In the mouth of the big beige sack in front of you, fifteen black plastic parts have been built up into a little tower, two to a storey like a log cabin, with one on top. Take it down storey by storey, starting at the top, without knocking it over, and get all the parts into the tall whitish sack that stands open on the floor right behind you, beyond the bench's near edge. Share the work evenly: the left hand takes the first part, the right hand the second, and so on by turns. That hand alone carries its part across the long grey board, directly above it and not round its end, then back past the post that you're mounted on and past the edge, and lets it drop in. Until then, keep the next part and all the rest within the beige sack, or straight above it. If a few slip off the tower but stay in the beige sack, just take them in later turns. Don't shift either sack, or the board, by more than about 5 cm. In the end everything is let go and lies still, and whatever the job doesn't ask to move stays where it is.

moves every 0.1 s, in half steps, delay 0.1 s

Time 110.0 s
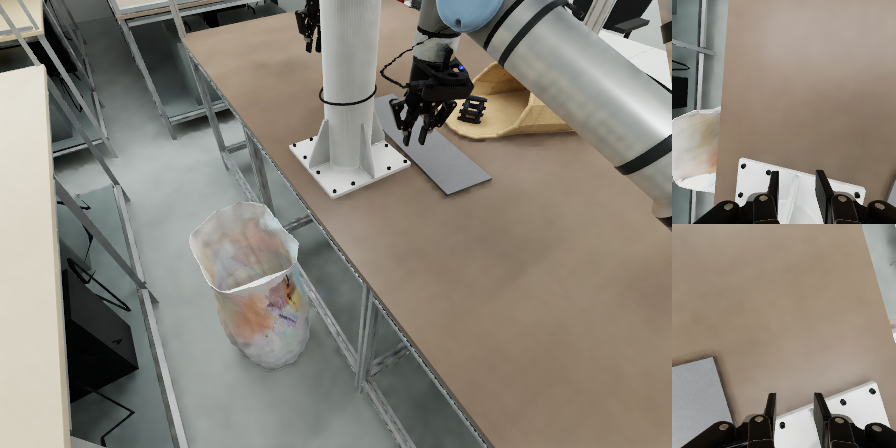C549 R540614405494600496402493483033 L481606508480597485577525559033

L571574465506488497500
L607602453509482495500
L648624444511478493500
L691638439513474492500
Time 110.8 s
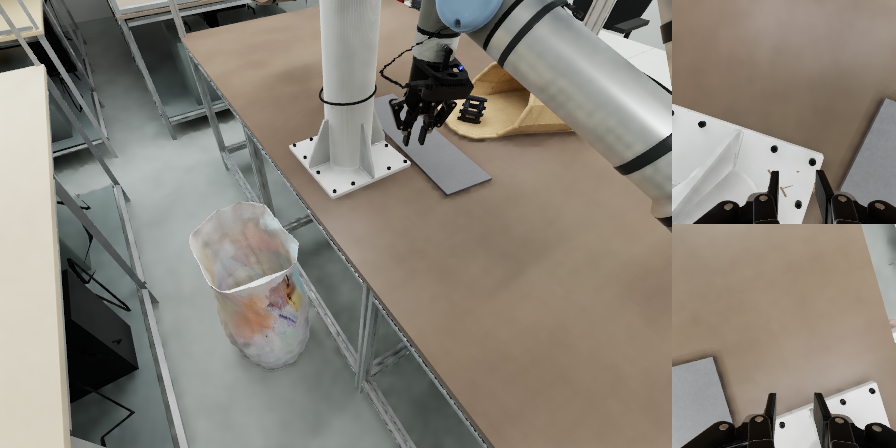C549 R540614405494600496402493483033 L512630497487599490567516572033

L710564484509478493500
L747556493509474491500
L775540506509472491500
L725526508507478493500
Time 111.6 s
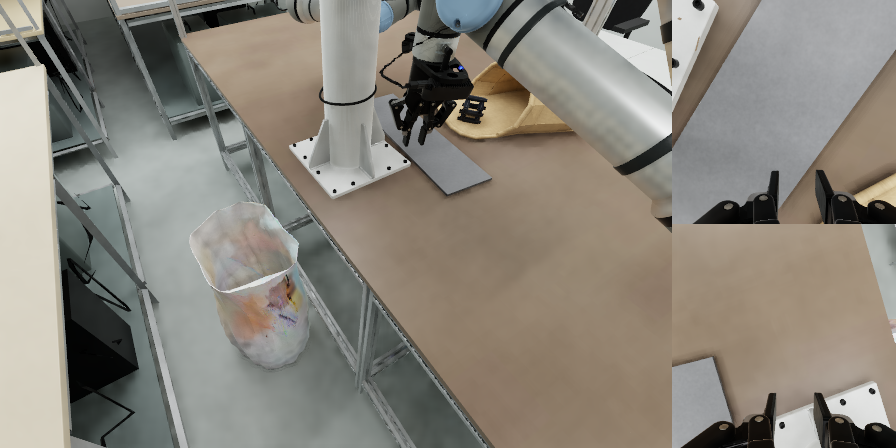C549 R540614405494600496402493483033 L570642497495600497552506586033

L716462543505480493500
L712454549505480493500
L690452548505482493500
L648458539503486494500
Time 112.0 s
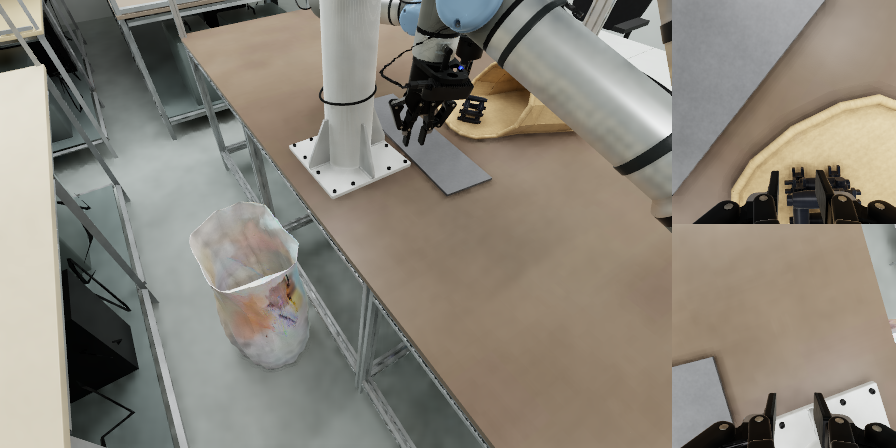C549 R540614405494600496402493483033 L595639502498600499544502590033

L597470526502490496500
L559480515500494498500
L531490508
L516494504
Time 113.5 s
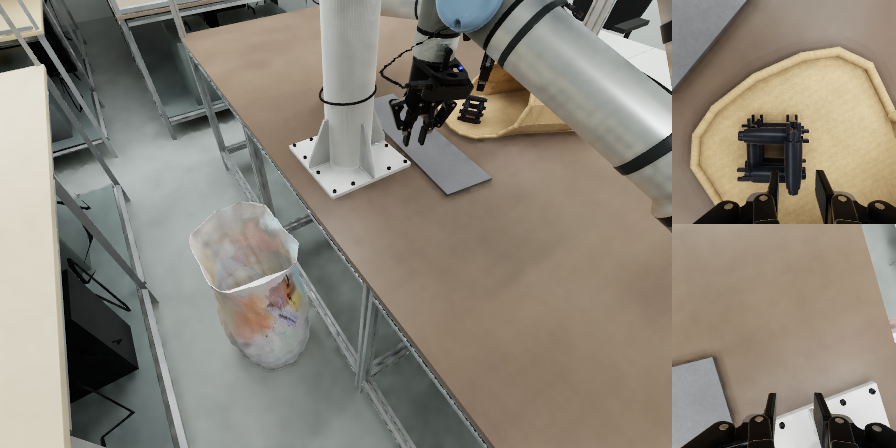C549 R540614405494600496402493483033 L611636506500600500539500592033

L494542501
L494544501
L494544501
L494542499
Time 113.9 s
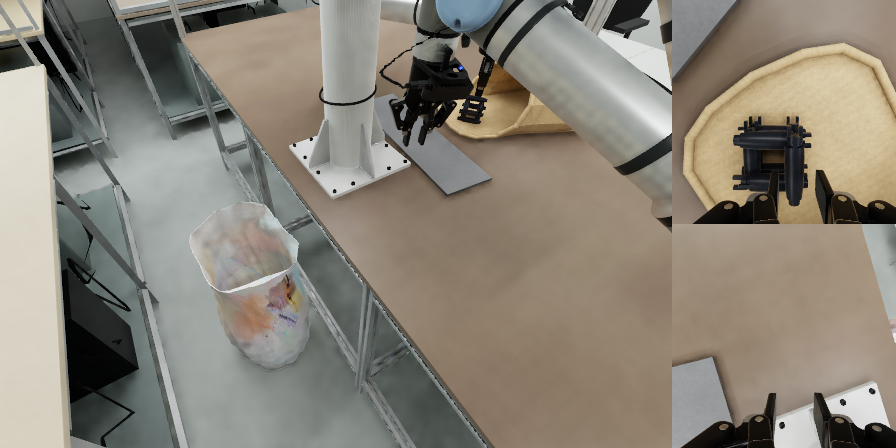C549 R540614405494600496402493483033 L611640506500600500539500592033

L494534499
L494526499
L494520499502502500495
L494514501502502500495
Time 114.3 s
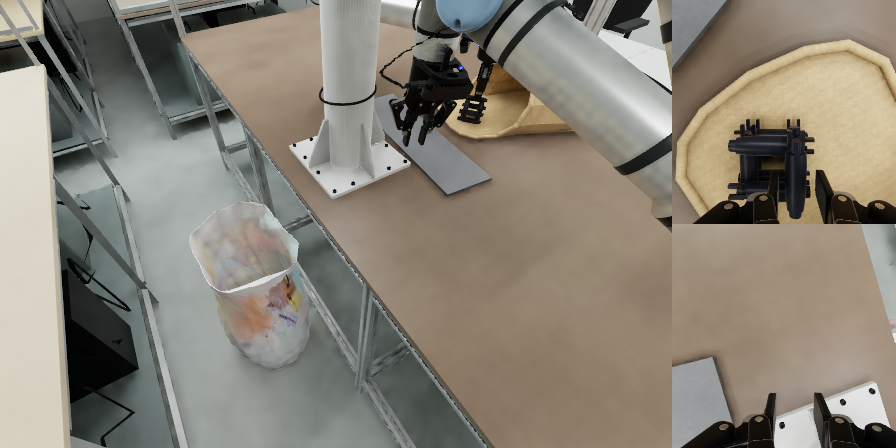C549 R540614405494600496402493483033 L611644506500600500539500592033

L494510501502502500467
L494508501500502502467
L496506500500502502471
L496506500500500502472
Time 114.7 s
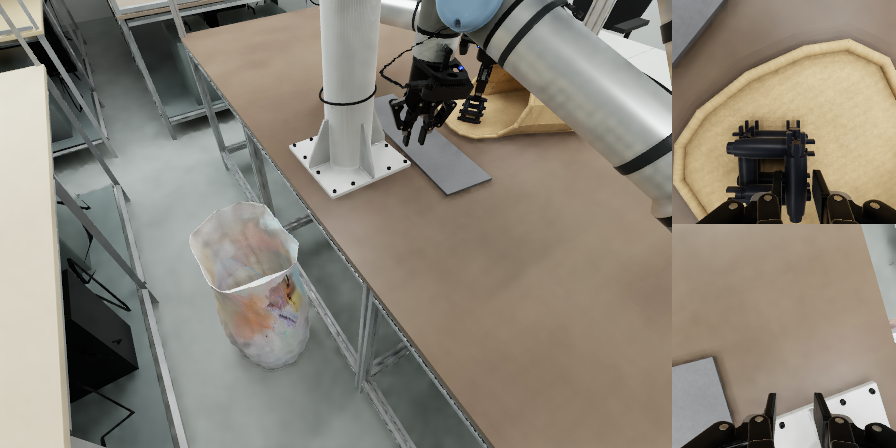C549 R540614405494600496402493483033 L611645506500600500540500592022

L496496500500500500485
L496488500500500500488
L496476500500500500488
L498464500500500500488
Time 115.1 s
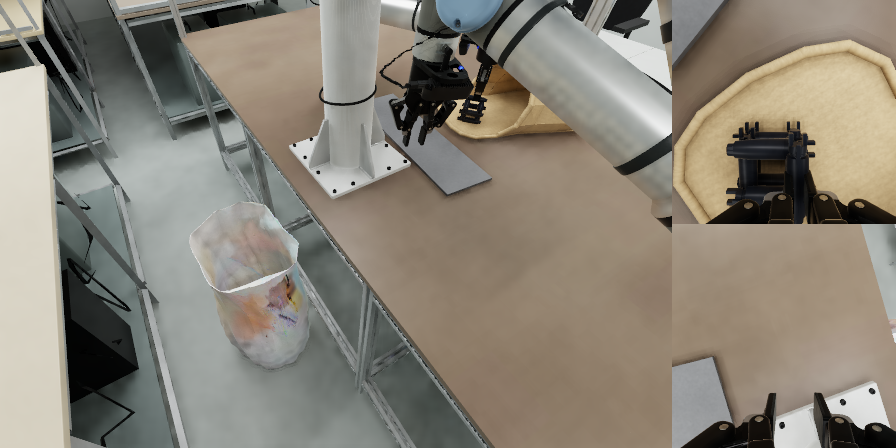C549 R540614405494600496402493483033 L611645506500600500540500592011

L500454500
L502450500
L504446502
L504444500
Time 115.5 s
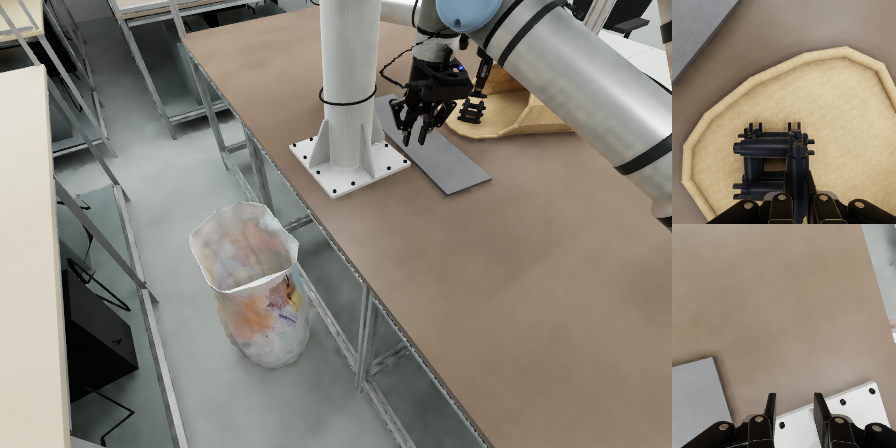C549 R540614405494600496402493483033 L610641506500600500540500592011

L506452499
L506464499
L506474499
L506482499
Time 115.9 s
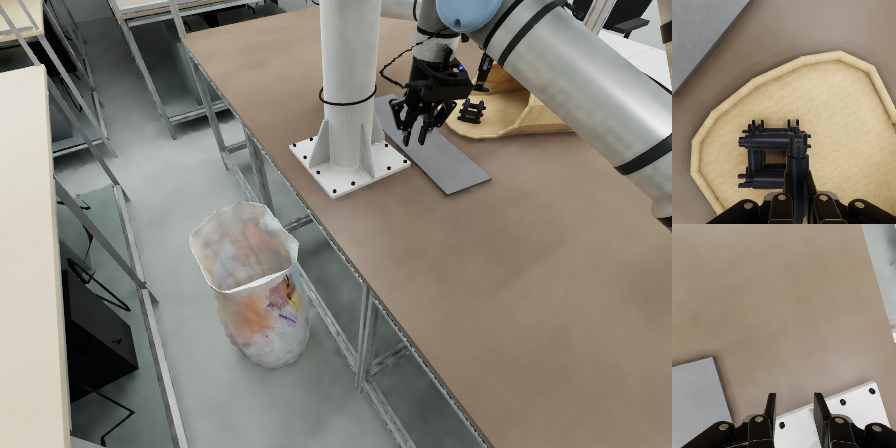C549 R540614405494600496402493483033 L610636506500600500540500592011

L504486500
L504490500
L504490500
L504492500
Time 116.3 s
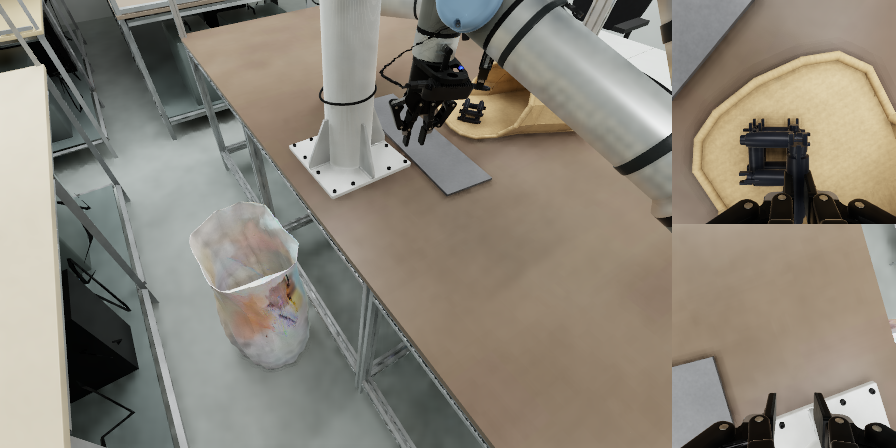C549 R540614405494600496402493483033 L610635506500600500540500592012

L504494500
L502496498
hold
hold
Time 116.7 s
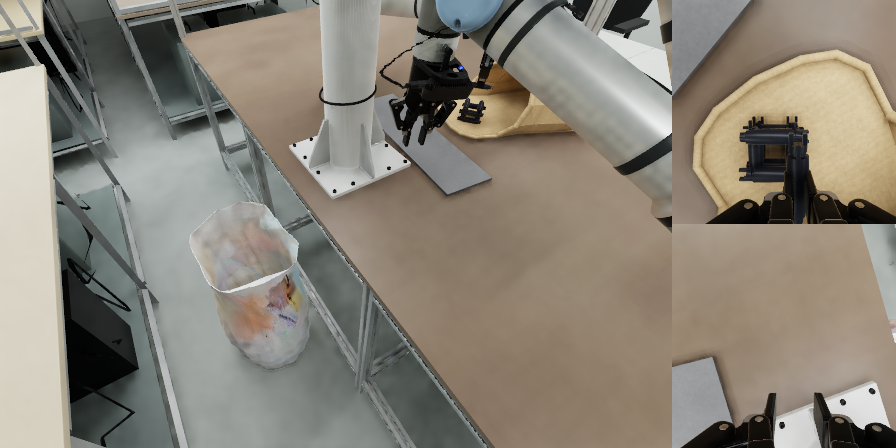C549 R540614405494600496402493483033 L611634506500600500540500592012

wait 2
L490506497
L463516489500504502490
L418528478498508504490
L363542465497514506490
L306550454495518507490
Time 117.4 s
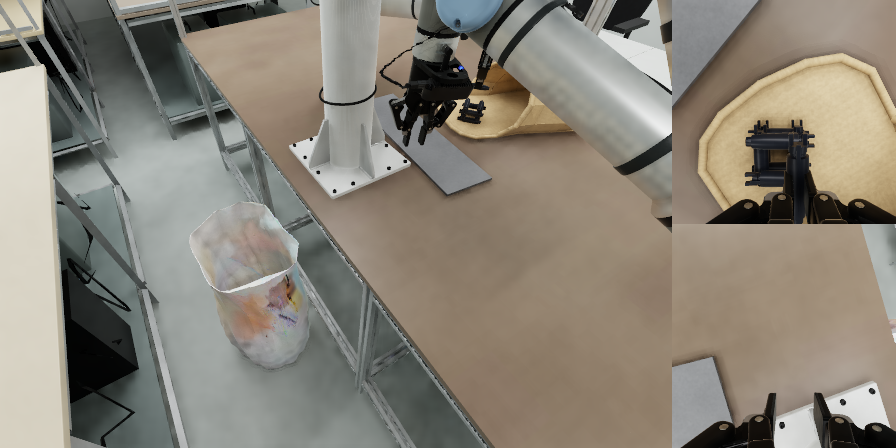C549 R540614405494600496402493483033 L607635505500600500541500591012

L253550447495524509490
L294538458495520507490
L261528460493522509490
L232512467493526509490
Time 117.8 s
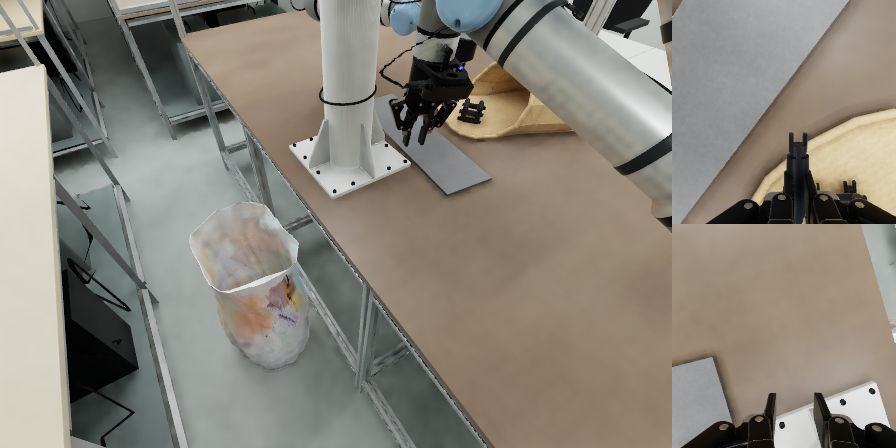C549 R540614405494600496402493483033 L583640499497600498548504588012

L281504477493520507490
L246488482493524509490
L223464494491528509490
L276466498493522507490
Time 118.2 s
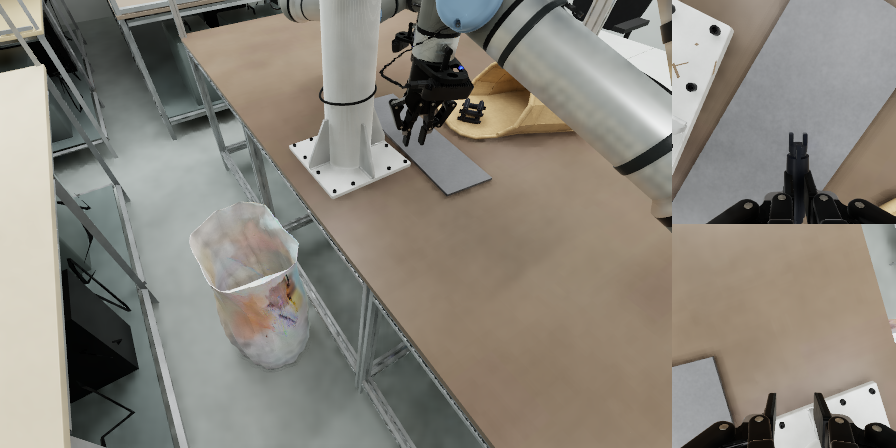C549 R540614405494600496402493483033 L554641495493600495556508582012

L253444509491526509490
L247420523489528509490
L300430521491522507490
L290410534489524507490
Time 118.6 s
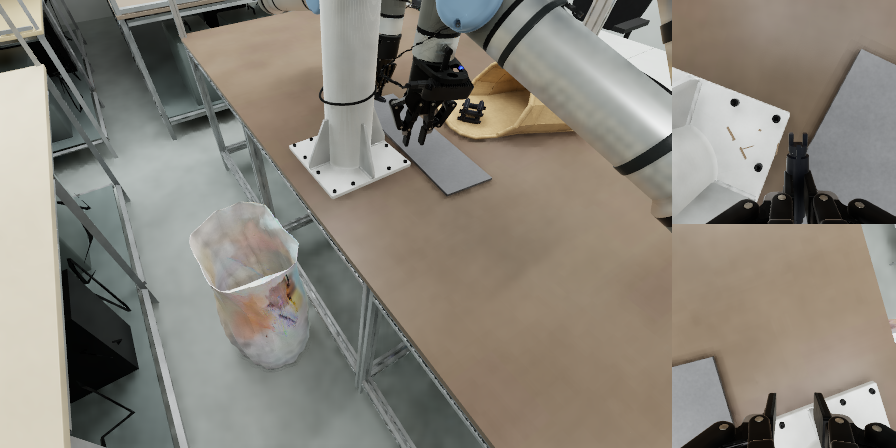C549 R540614405494600496402493483033 L525635495489599492564513576012

L297392543489524509490
L300376554489526509490
L313366559489526509490
L341370561489524507490
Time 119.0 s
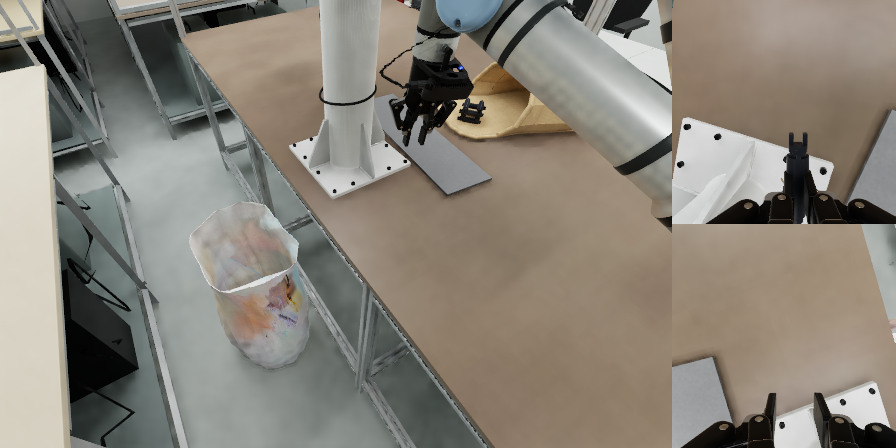C549 R540614405494600496402493483033 L500623500485598489571519568012

L376388553491520507490
L412414541493514505490
L446444530496510503490
L468468518498506502490
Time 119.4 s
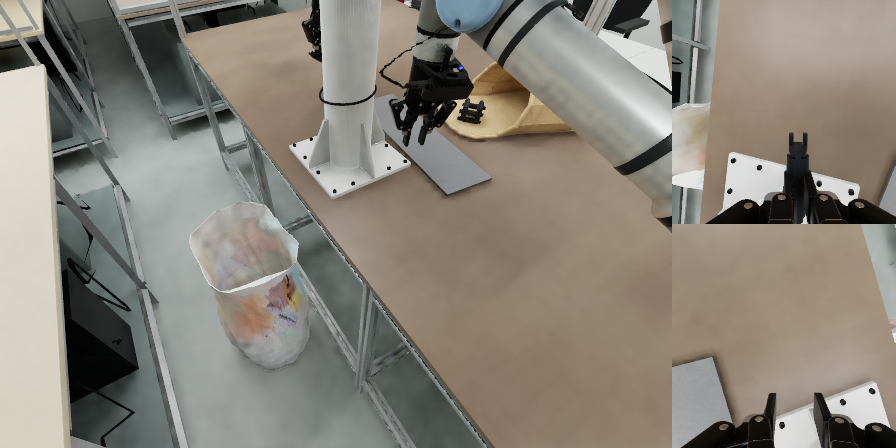C549 R540614405494600496402493483033 L484609506481597486576523561012

L483484510
L491492505
L496498503
L496500501
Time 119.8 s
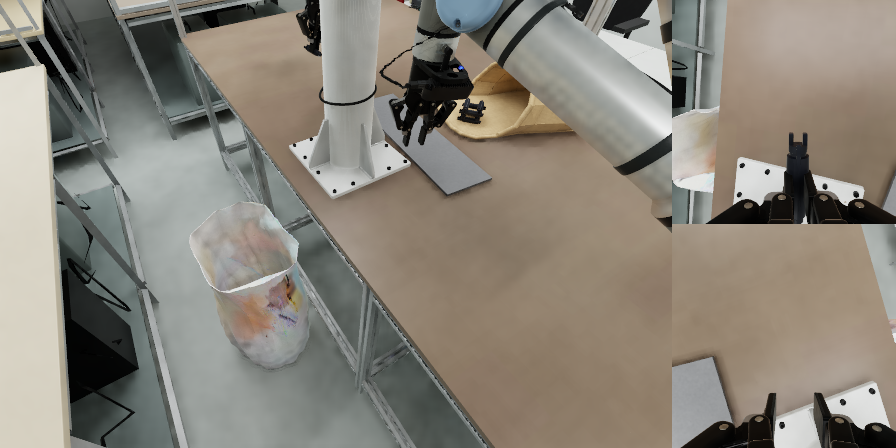C549 R540614405494600496402493483033 L481606508481597486577524560012

hold
hold
hold
L499508492
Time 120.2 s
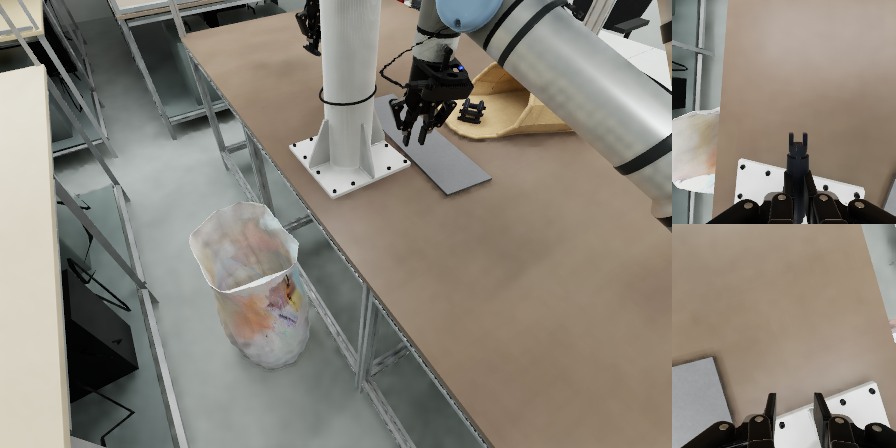C549 R540614405494600496402493483033 L481606508481597486577524559012

L494532467500494500490
L485566428502488500490
L469604379502482500490
L447638328504476500490
L420664282504470500490
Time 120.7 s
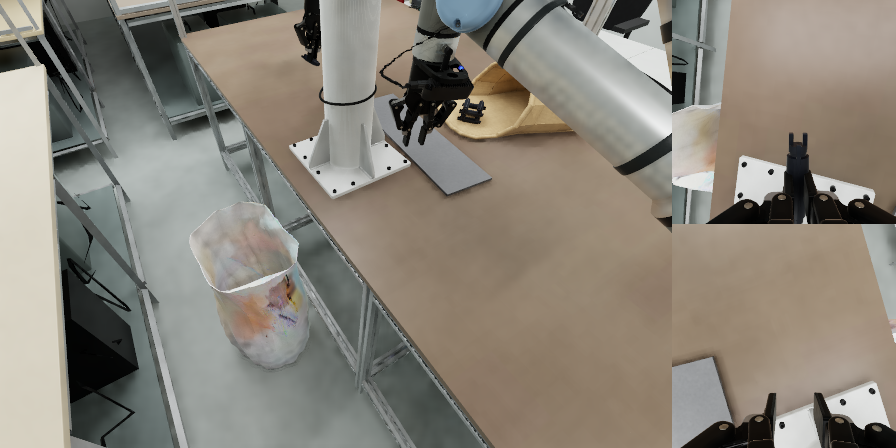C549 R540614405494600496402493483033 L479613501481597486574524562012

L430632318502476500490
L403636292502472500490
L375634271500468500490
L394604313500474500490
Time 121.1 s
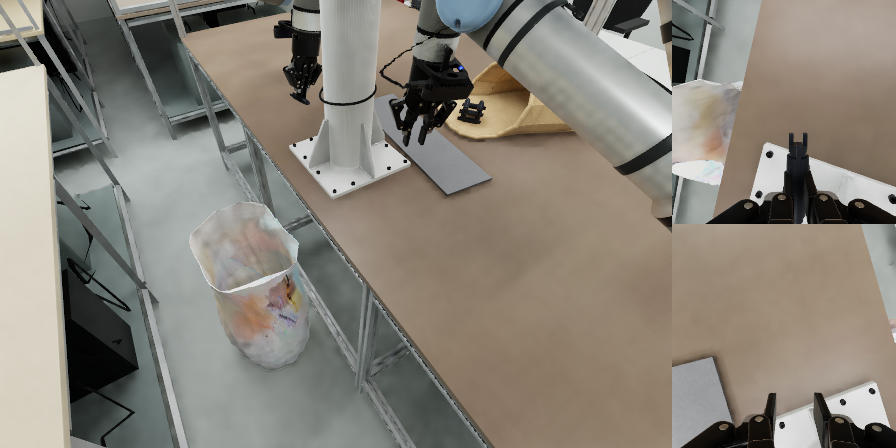C549 R540614405494600496402493483033 L470630477482597485567523571012

L365604288500470502490
L397572344500478502490
L366570318498474502490
L341564303498472502490
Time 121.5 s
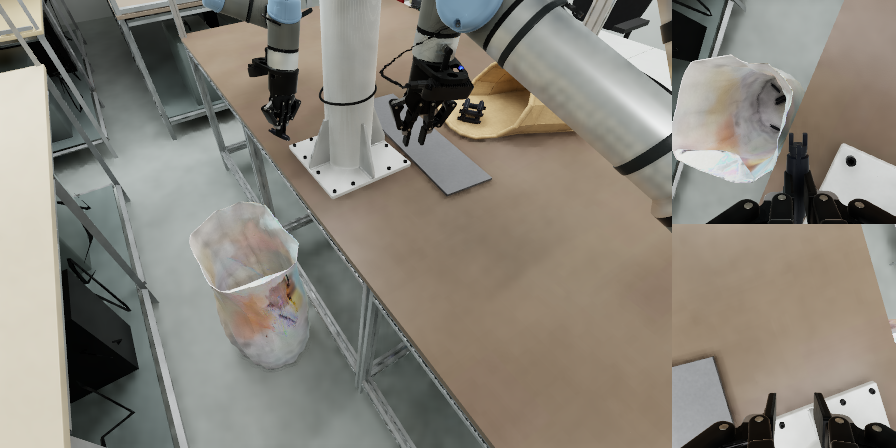C549 R540614405494600496402493483033 L456643454484597483559523578012

L367548338498476502490
L350540330498474502490
L351530340498476502490
L355522353496478501490
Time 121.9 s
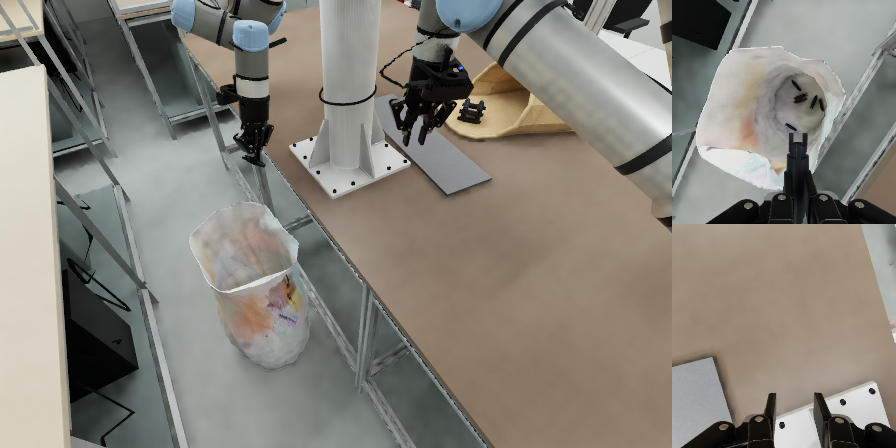C549 R540614405494600496402493483033 L439650433485597481550524583012

L380514382496482501490
L417506419498486502490
L452502452498492502490
L475500473
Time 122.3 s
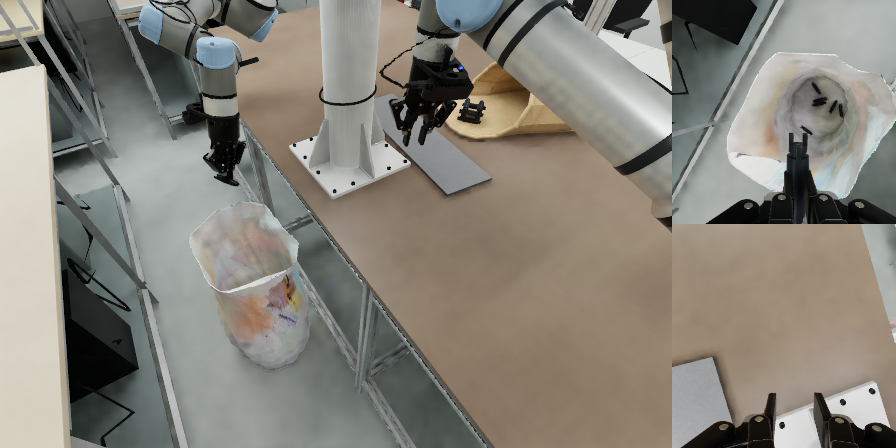C549 R540614405494600496402493483033 L424652419486597478543526587012

L490500487
L495500491
L499500494
L500498496
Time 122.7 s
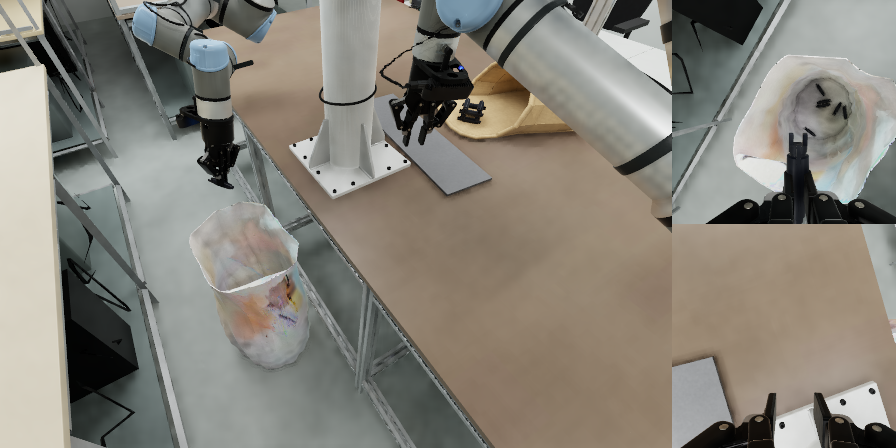C549 R540614405494600496402493483033 L422652416486597478542526587012

hold
hold
hold
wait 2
L500500502500500500521
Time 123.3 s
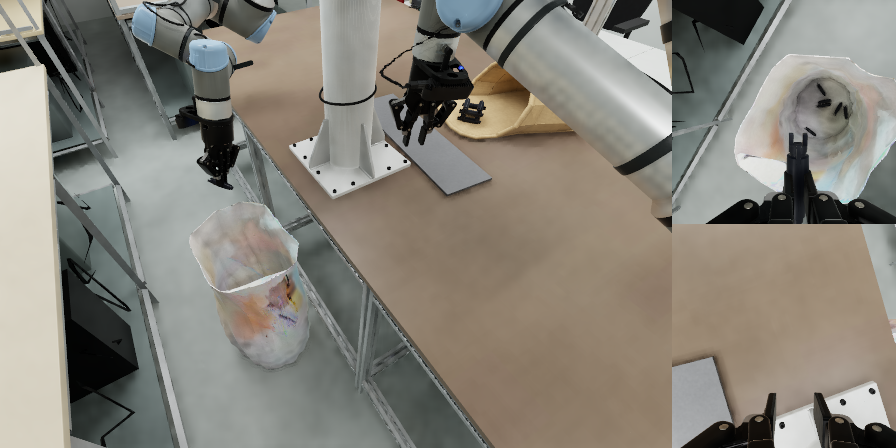C549 R540614405494600496402493483033 L422652416486596478542526587012

L500500502500500500521
L500500502500500500521
L500500502500500500521
L500502502500500498514
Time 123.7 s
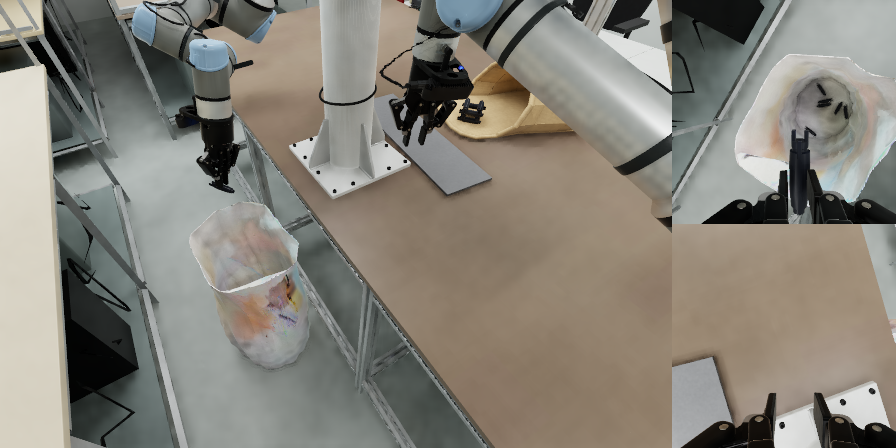C549 R540614405494600496402493483033 L422652416486596478542526587026

hold
hold
hold
hold
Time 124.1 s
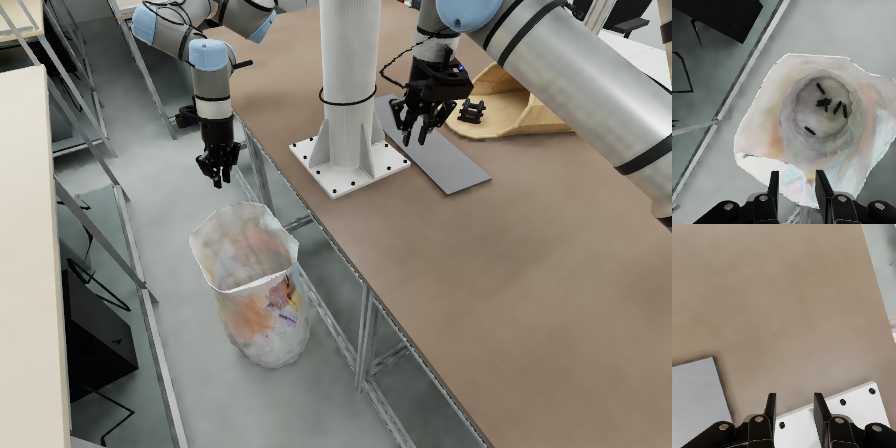C549 R540614405494600496402493483033 L422652416487597478542526587033

hold
L507500507
L534500531502498502500
L572496569503498504500
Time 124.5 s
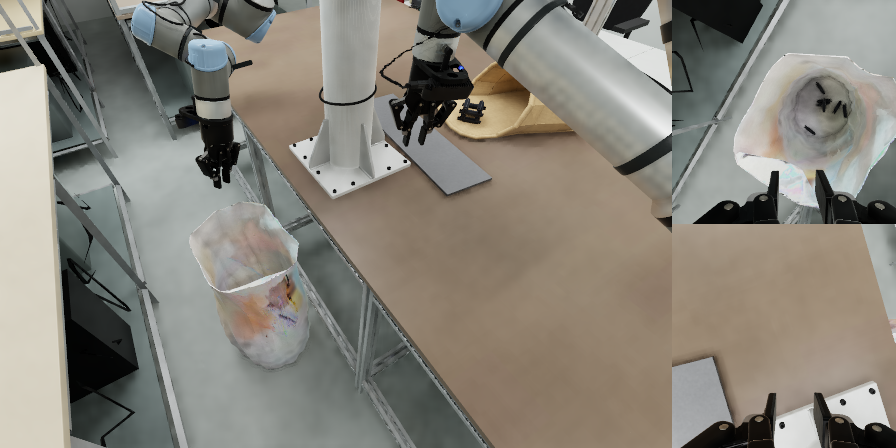C549 R540614405494600496402493483033 L422652416487597478542526587033

L621488616505496505500
L661474663507494507500
L694454710507492507500
L658456673505492505500
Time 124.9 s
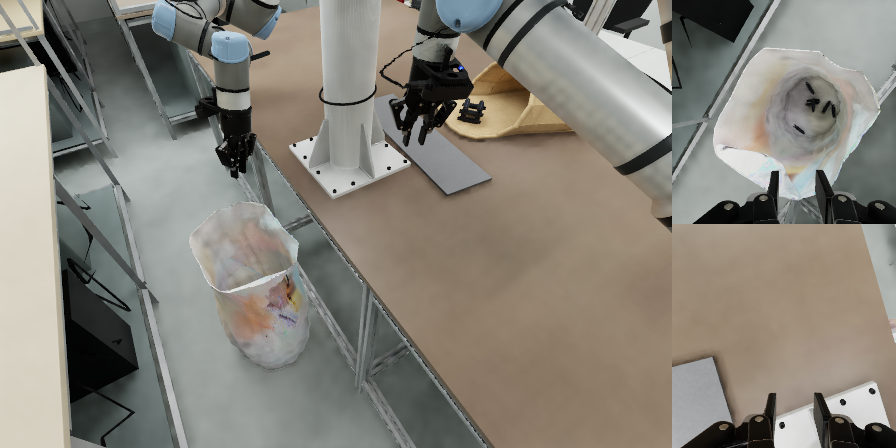C549 R540614405494600496402493483033 L434651428485597479540525588033

L666434702505490507500
L669406727505490507500
L634418686505492507500
L639390713505490507500
